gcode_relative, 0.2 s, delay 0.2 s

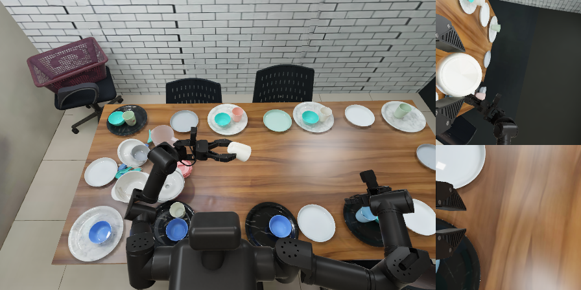R 309 -677 135, 30 10 -95, 23 -97 -3, 27. L 465 -94 379, 2 -100 -7, -98 -3 22, 66. Camera -89 -24 1273, 55 0 -84, -1 -100 -1

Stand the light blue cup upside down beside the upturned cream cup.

T1 G91 G1 X-18.8 Y-14.1 Z-2.4 A-2.1 B0.7 C-1.5 S28.1
T2 G91 G1 X0.0 Y0.0 Z0.0 A0.0 B0.0 C0.0 S45.1
